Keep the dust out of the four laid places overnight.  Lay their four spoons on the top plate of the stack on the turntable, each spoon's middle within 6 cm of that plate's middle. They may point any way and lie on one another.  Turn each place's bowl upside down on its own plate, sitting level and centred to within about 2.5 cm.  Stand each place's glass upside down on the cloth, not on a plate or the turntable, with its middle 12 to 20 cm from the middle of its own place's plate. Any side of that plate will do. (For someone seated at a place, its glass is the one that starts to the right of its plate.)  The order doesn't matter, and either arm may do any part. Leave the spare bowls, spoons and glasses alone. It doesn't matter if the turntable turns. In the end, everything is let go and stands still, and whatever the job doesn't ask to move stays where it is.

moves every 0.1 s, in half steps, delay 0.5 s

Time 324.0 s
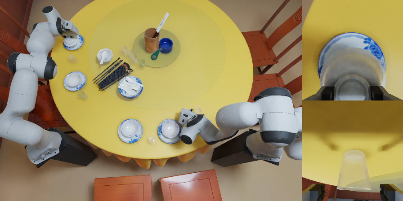C567 R576801354539556573411502546070e614669304 L341793505502599510600498497044e350708384

R500516511501502504495 L504512515
R500514508 L507508515
R500514508501504504500 L509498514
R500514508501504504500 L506490511
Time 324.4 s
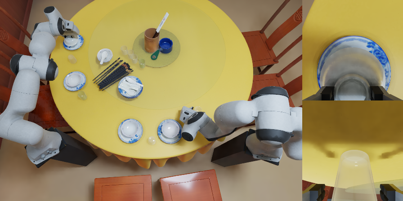C567 R578804358540556573411502546070e612671305 L340796507501599510600499498044e349714386

R502514510501504504478 L503488506
R500512508503504503478 L500490503
R499508507503502503489 L499496499
R497508503501502501492
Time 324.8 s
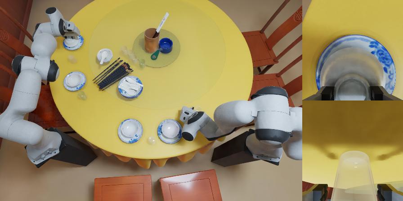C567 R578805358539556573411502546063e612671305 L340798508499600510600501498044e348717387

R497508503501500501492 L501500496
R497508503501500501492 L503500497
R496508501 L503500497
R497508500 L501500496
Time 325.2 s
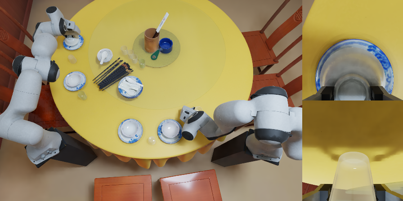C567 R579805359539556573412501547050e612671306 L341797509499599511600501498044e348719387

R497508500 L501500496
R497508500 L501500496
R497504500497500503490 L501500496
R497498500494500503490
